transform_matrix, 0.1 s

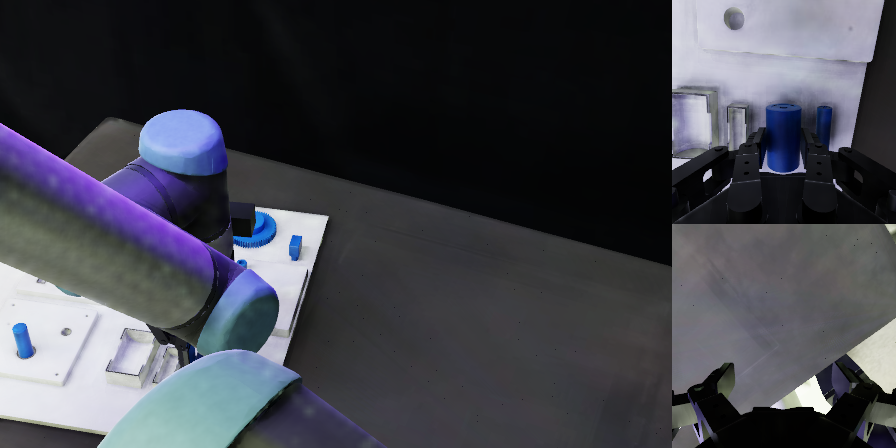R 328 -248 311, -1 1 -100, -67 -75 0, 85. L 374 252 39, 0 0 -100, 22 -98 0, 30. Camera -317 -148 911, 71 26 -66, 34 -94 0
right matrix: 0.745 -0.667 -0.014 0.328 -0.667 -0.745 0.008 -0.248 -0.016 0.004 -1.000 0.311; gripper: 0.085
left matrix: 0.975 0.222 -0.004 0.374 0.222 -0.975 -0.001 0.252 -0.004 0.000 -1.000 0.039; gripper: 0.030

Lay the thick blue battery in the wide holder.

right matrix: 0.745 -0.667 -0.015 0.328 -0.667 -0.745 0.008 -0.248 -0.016 0.004 -1.000 0.311
left matrix: 0.976 0.219 -0.004 0.373 0.219 -0.976 -0.001 0.261 -0.004 0.000 -1.000 0.054; gripper: 0.000
